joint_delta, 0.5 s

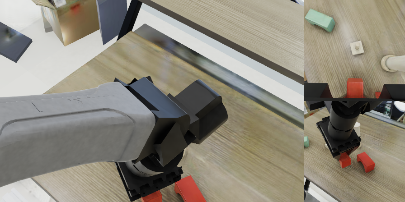R joints -9 72 40 -49 -27 -74, 207 7 48, 21 43 -88, 92 -39 3, 26. Camera -18 -200 621, 49 42 -76, 65 -76 0

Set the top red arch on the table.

R504525465553505521490
